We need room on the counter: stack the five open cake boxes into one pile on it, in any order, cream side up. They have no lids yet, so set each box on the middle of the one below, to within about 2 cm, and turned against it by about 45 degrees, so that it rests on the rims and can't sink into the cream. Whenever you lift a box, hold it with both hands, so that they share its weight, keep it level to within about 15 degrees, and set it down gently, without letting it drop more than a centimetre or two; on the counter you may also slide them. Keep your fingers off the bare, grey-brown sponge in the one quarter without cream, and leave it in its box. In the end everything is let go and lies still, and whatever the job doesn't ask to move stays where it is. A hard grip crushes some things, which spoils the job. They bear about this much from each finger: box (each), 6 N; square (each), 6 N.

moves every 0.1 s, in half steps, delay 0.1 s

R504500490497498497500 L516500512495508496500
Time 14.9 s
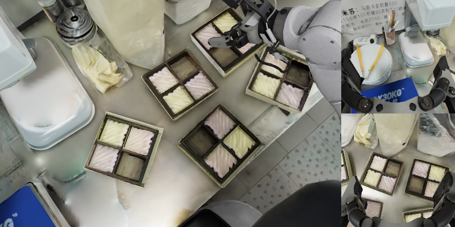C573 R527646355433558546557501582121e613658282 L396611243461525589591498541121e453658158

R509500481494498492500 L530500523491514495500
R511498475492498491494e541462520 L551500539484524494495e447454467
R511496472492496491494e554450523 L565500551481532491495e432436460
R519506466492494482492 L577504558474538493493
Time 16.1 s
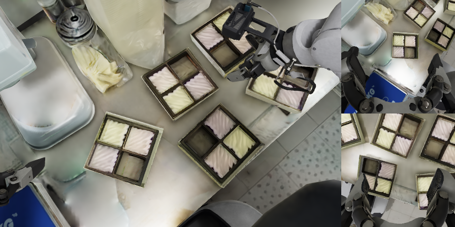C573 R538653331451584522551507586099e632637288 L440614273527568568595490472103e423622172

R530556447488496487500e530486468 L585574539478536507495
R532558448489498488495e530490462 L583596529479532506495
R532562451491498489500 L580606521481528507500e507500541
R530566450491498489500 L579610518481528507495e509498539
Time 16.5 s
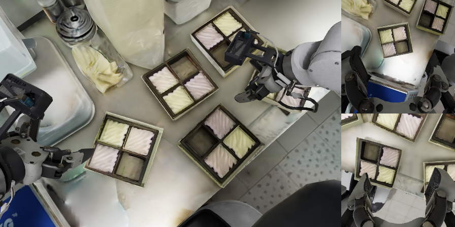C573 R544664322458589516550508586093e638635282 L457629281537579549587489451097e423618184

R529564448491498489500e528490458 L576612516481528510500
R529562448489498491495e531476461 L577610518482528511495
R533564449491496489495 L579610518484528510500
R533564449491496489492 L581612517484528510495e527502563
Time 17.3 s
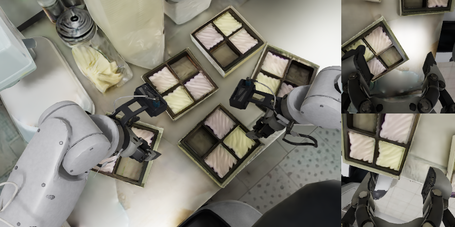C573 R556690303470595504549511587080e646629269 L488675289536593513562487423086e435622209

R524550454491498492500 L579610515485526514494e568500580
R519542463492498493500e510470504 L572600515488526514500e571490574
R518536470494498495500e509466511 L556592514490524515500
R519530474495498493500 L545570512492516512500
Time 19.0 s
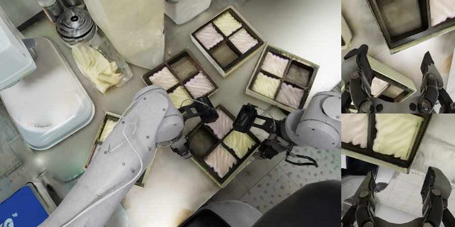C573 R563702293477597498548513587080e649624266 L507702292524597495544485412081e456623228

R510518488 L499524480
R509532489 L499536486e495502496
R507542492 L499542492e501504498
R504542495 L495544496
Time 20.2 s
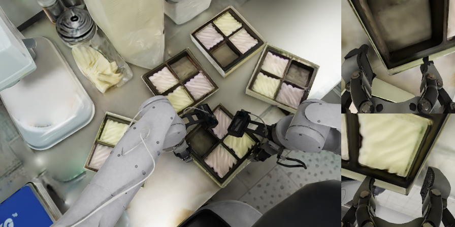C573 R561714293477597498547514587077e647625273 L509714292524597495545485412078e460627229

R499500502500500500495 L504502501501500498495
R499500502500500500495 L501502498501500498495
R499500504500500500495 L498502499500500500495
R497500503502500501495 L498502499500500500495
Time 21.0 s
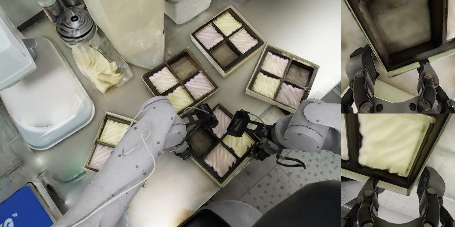C573 R561715293477597498547513587063e646625273 L509715292524597496545485412065e460627229

R497498500500500500495 L500500500500500500495
R500500500500500500495 L500500500500500500495
R500500500500500500495 L500500500500500500495
L502500501500500500495
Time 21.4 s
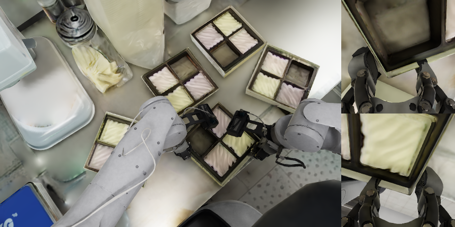C573 R560714293477597498547513587058e646625274 L509715292524597496545485412060e461627229

hold
hold
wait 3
R497500500 L503500500
L503500500
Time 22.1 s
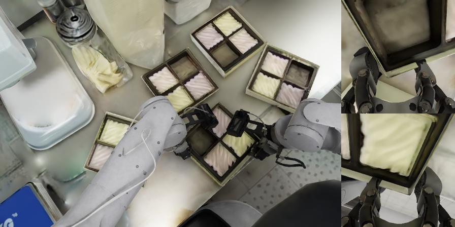C573 R560714293477597498547513587056e646625274 L509715292524597496545485412057e461627229

L504498498
L504498498
L504498498
L504500498
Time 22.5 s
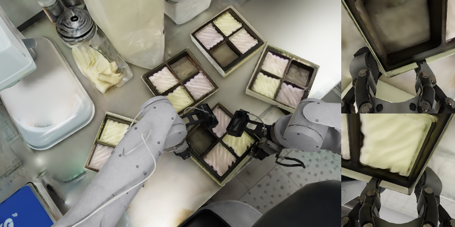C573 R560714293477597498547513587056e646625274 L509715292524597496546485412057e461627229

L504500498
L503500500
L503500500
L503500500
L503500500
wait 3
L506498500
R496498499 L506498500
R496496499 L506494500
R496492499 L506492500
R497486500 L507486498
R495482503502496501500 L504482498500496497500
R493482508502492501500 L505482494500492497500
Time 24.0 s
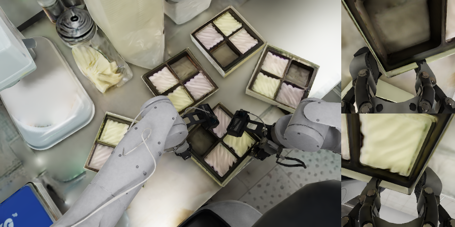C573 R561713293478597497547513587056e646625274 L509713292523597496546485413057e459627228

R494484510500488503500 L505484491501488498500
R495486515500482503500 L507486485501484498500
R498490517502478501500 L510488482500480497500
R497492519502476501500 L511490478500476497500
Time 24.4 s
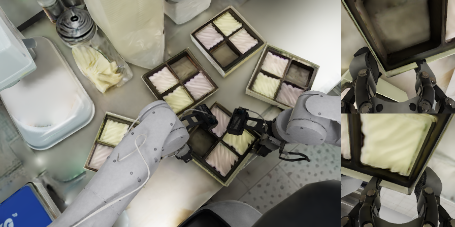C573 R560711295477597495538514591056e646624276 L509711289523597498554485417057e456627226

R496494517500474500500 L512492476501476498500
R494496519500474500500 L512492476501476498500
R491496519500474500500 L514494478501476498500
R491496519500474500500 L513494479500476497500
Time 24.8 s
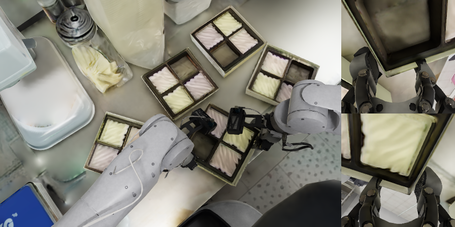C573 R560710299479597491519513597056e644620283 L511711283523597503570485430057e451629222

R489496519500474503500 L513494479500476497500
R490496518500474503500 L514494481501476498500
R490498515500476500500 L516494482501478498500
R490498515500478500500 L514494483503478497500
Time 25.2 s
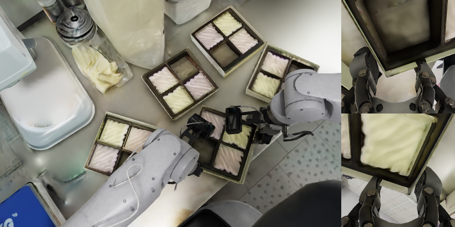C573 R559710303480597488504513599056e640616289 L513710279523597506580485442057e449631219

R488496516500478500500e467448551 L515494486503480497500
R490496512500482500500 L512496492501486498500e494496498
R493500505500486500500 L508496494501490498500e496494502
R496500499499492502500 L504496498
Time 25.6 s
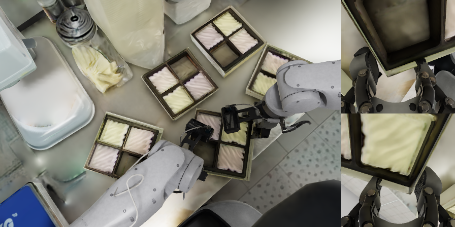C573 R557710306483597485491513599056e635607298 L516710276523597509587484453057e447632217

R496498499e488478514 L502496504
R496498499e490478512 L499498504
R496494499 L499498507
R494494500 L498498509
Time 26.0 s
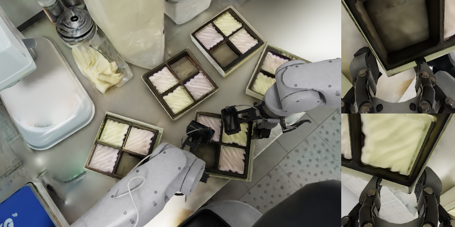C573 R558710306483597485489513598056e633604300 L516710275523597509587484454057e447632217

R494496498 L498498506
R494498498 L498496506
R496498499 L498496506
R497496497 L498496506
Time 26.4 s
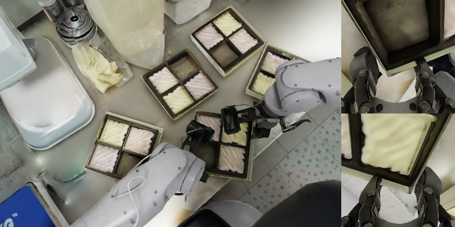C573 R557710306483597485488513598056e633604300 L516710275523597509587484454057e447632217

R497496497 L500498506
R497498497 L499498504
R497498497 L499498504
R497498497 L499498504
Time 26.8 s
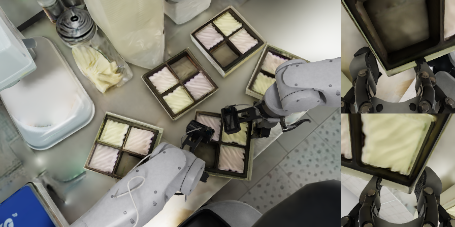C573 R557710306483597485488513598056e632604300 L516710275523597509587484454057e447632217

R497498497 L499498504
R497498497 L499498504
R497498497 L499498504
R489492498500498500500 L495490503502496501500
R482484500500494500500 L492482501502492501500
R470472504500488500500 L486472498503490500500
R462466504499486502500 L480466496501488498500
R447462510499482502500 L470460495503484500500
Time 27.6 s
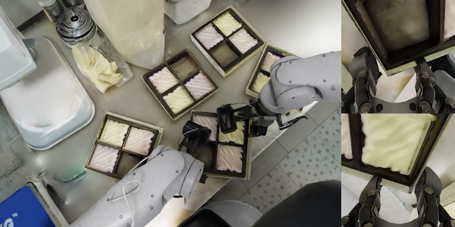C573 R553706306484597484484513598056e627598305 L514707274521597510590485459057e445631215

R437462512502480501500 L463458494503480500500
R426466513502478501500 L453462494503480500500
R420472510500476500500 L447466494503480500500
R411480511500476500500 L441476494503478500500
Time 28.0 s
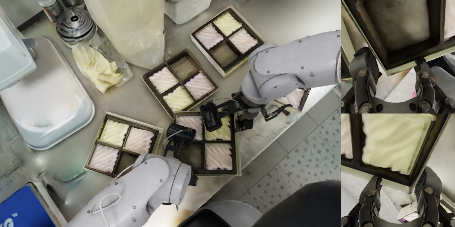C573 R539699309486597481470514594056e610589313 L505700270519597513595485473057e437628208

R406486508502476501500 L436482495503478500500
R401492507502478501500 L431488494504480498500e463480455
R398496507500478500500 L430492495504480498500e467480453
R397496506500478500500 L426494497503480503500
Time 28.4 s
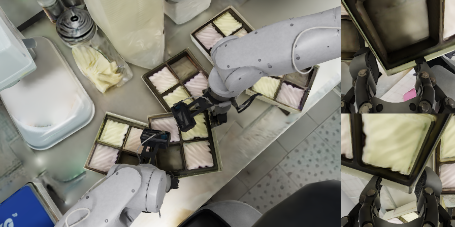C573 R520698310489597479456514589056e589586318 L492698267518597516598484487057e431626199

R397496506502478501500 L428496498503478503500
R397496506502478501500 L428494498504478501500
R395496505502478501500 L428494498504478501500
R395496505503480500500 L426494500504478501500
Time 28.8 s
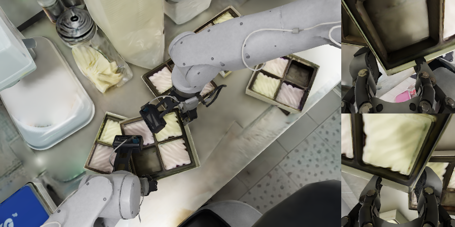C573 R503698311491597478445514582056e571588318 L481698265515597518599484499057e427624192

R395496505501480498500 L426494500503478500500
R402500503502482501500 L429498500503482500500
R409504501502484501500 L432504502503484503500
R432510499502490501500 L445510503503490503500
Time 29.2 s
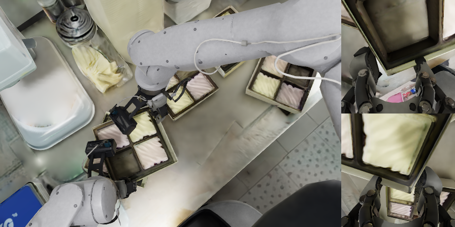C573 R482699312495597476434514574056e552594313 L467699263513597520598484513057e424623183

R446512498503494500500 L454514505503494503500
R469516499e460508476 L471518506
R484518500e470502482 L485522508e505518494
R496516499 L493518508e507518498
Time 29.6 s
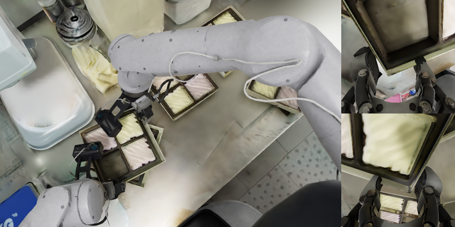C573 R476703312495597477432514572057e544599309 L461703263512597520598485515057e424623180

R497510500 L495512509
R497504500 L495504509
L495502509
L495500509
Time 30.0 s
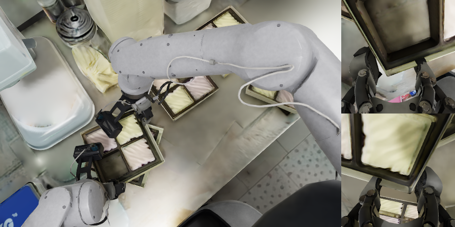C573 R476705312495597477432514572057e543600308 L461705263512597520598485515057e424625180

L495500509
L495500509
L495500509
L495500509
L495500509
L496500507
L495500509
L495500509
L495500509
L495500509
R500496506502500501511 L495500503503500500511
R501496511502500501511 L493500496503500500511
R503492518503500500519 L491496489502498501519
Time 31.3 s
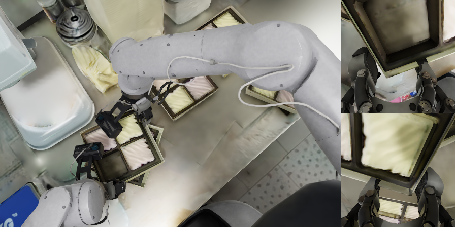C573 R476705311494597475432514572066e543599309 L461704263513597522598484515066e424625179

R506486529504500498513 L489494482499498502513
R527484539506502500509e510466504 L493488486497500500508
R547486546508504499500e526454512 L495484490
R585488558513508498500 L498480496499502502500
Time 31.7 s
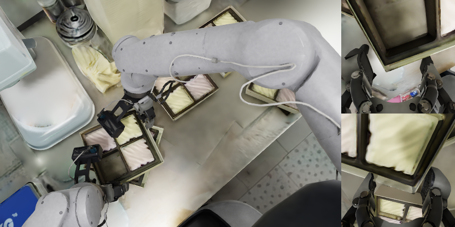C573 R480704312494596474432515572080e547597310 L461702262513597522598484514079e424624178

R607486560511510499500 L498482493
R631486566508512499500 L504476493499506502500
R643486570509514502500 L509472492499508502500
R651488570509516502506 L511468494499510502500
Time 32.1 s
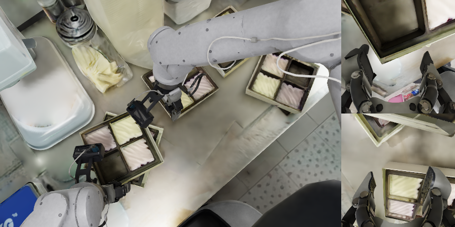C573 R499703319492597478436512576080e561590315 L463697261513597522598484511079e423623178

R651490567508516499506 L511470494499510502500
R649492566508516499507 L519480493499514502500
R649492566507516501500 L529492491499518502500
R649494563507516501500 L535500490497522500500
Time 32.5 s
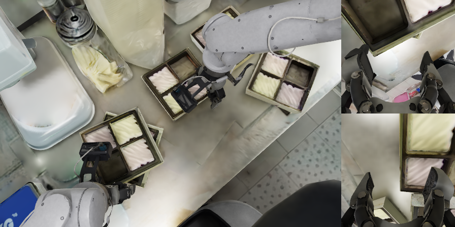C573 R527703329489598482442509581087e586586318 L468692261515597521599484501079e422620180

R649494560507516501500 L536500489497522500500
R649494557507516501505 L531502492499518502500
R649496557506518502505 L526504491499516502500
R644496556506518502505 L525504490496516502500
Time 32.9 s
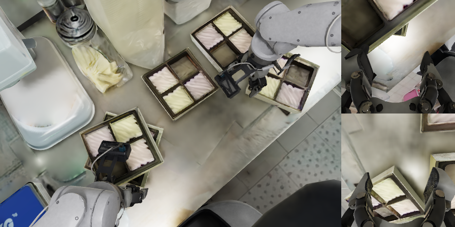C573 R555702339487598486448506586091e611588312 L475691260518597519598484487079e423620183

R645496559506518502500 L525504490497516503500e499486520
R642496556506518502507 L519504493499512502500e498484517
R637498555507518504506e541490464 L511504494499510502500
R632496556507516504500e506452487 L508504494499508502500
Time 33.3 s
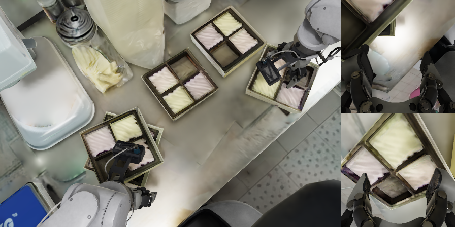C573 R582703347485598489456504590098e630595302 L480691259520597516596484477079e423619186

R646492557508514497500 L509504492499508502500
R617492545507510492500 L502504494
R586496532504508495500 L497504495
R548496521504506498500e486482507 L494506495
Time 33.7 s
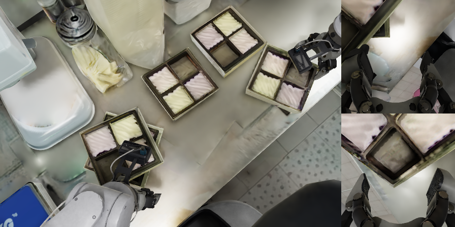C573 R602702355483598492463501593100e631590301 L482691259521597516595484473079e423619187

R528498511504504495500e486480507 L494506495e498488506
R517496504 L494506495e498488506
R512496505 L493504496
R510496506 L494504498
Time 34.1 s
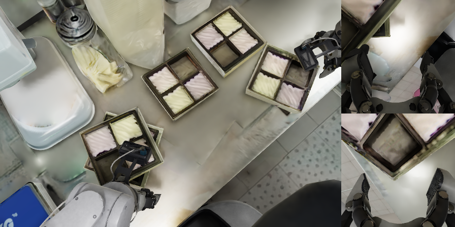C573 R606702356483598493464500593100e629588301 L482692258520597515595485472079e423617188

R512496505 L497502500
R509498505
R506498505
R505500504
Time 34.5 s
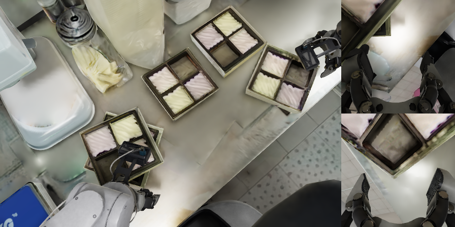C573 R607702357484599494464500593100e629588301 L482692258520597515595485473079e423617188

hold
hold
hold
R500514500 L510500504
R502530501 L521500510
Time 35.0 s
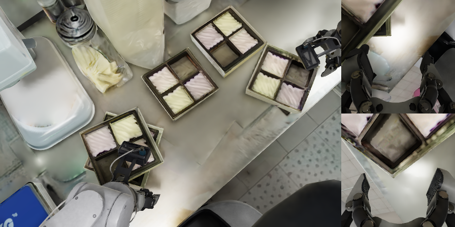C573 R607703357484599494464500593100e630589301 L482692258520597515595485473079e423617189

R501546498 L529500512
R500554497e496540510 L529500512
R495548496e491530513 L538500517
R499542492 L548502521
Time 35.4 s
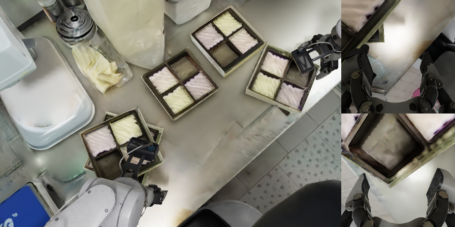C573 R607710358484599495465499594100e630595302 L487692261520597515595485473079e425618193

R489528488 L554502523498504499500
R476516485 L554502523
R459504478499492502500e476474516 L560500525
R450502472500488503500e469464521 L566500528
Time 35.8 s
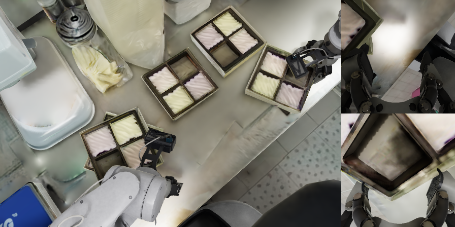C573 R604715356484599495464499593100e629598303 L498692266520597515595484473079e430620203

R446500459498482499500 L569502528e540500561
R440502451496480499500 L567502529500504500500e544500559
R429500444497478500500 L565506529
R431500446499478502500 L565512529
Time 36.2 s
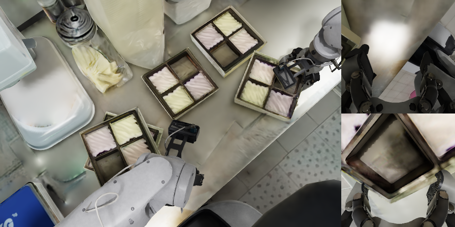C573 R593715349485599493454500589100e625593306 L511692272521597514594484471079e438621214

R429498439499478502500e480478511 L566516528
R433498440499480502500e477480512 L566516528
R436500434497478500500 L560518525500502500500
R441500433497478500500 L553520522
